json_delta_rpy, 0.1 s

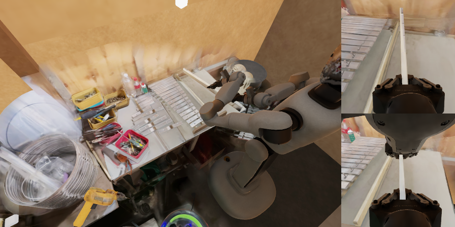R 445 -17 141, 80 17 -57, 21 -98 0, 13. L 606 17 127, 66 14 -74, 21 -98 0, 13. Camera -75 755 1079, 51 -28 -81, -49 -87 -1

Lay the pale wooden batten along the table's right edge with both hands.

{"right": {"position": {"x": -1.0, "y": -12.2, "z": -1.0}, "rotation": {"roll": 0.0, "pitch": 0.0, "yaw": -0.7}, "grip": 0.00}, "left": {"position": {"x": -0.5, "y": -14.0, "z": -0.5}, "rotation": {"roll": 0.0, "pitch": 0.0, "yaw": -0.7}, "grip": 0.00}}
